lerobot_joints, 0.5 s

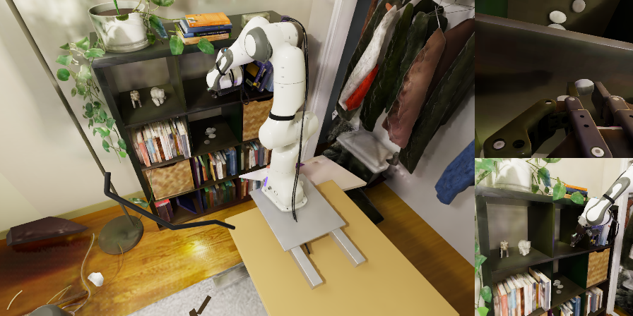R joints 4 13 3 -129 1 170 -5, 643 83 414, 44 9 -89, -18 98 1, 21. Camera -646 505 1211, 65 -29 -70, -40 -92 0
{"j1.pos": 3.8, "j2.pos": 12.9, "j3.pos": 2.7, "j4.pos": -129.3, "j5.pos": 1.2, "j6.pos": 170.3, "j7.pos": -5.5, "grip.pos": 25}

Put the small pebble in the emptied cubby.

{"j1.pos": 5.4, "j2.pos": 23.9, "j3.pos": 1.7, "j4.pos": -120.1, "j5.pos": 0.3, "j6.pos": 175.4, "j7.pos": -4.4, "grip.pos": 0}
